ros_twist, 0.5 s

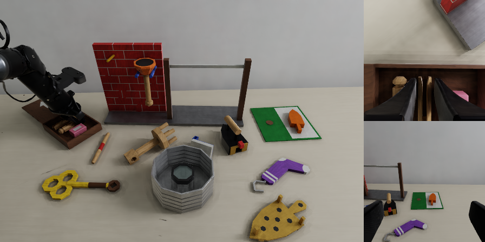R 189 -299 235, 100 1 -7, 1 -100 0, 100. L 562 284 25, 28 -21 -94, -63 -78 -1, 21. Camera 5 -20 452, 78 1 -62, 0 -100 -2

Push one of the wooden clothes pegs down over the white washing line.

right_twist: {linear: {x: 0.000, y: 0.000, z: 0.000}, angular: {x: 0.00, y: 0.00, z: 0.00}}
right_gripper: {position: 0.044}
left_twist: {linear: {x: 0.002, y: 0.000, z: 0.000}, angular: {x: 0.00, y: 0.00, z: 0.00}}
left_gripper: {position: 0.000}
